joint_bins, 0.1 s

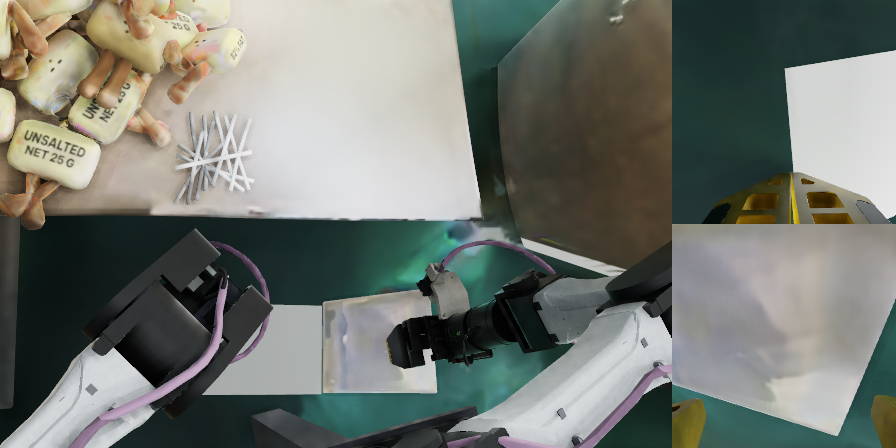R joints -74 193 98 -11 3 -69, 59 -418 -279, -12 26 -96, -10 -96 -25, 85. L joints -56 201 97 27 15 -42, 136 -104 -317, -11 -32 -94, -26 -91 33, 0. Camera 149 -26 710, 11 -29 -95, -21 -94 26

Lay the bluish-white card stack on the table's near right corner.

129 130 127 132 129 128 232 128 128 128 128 128 128 0
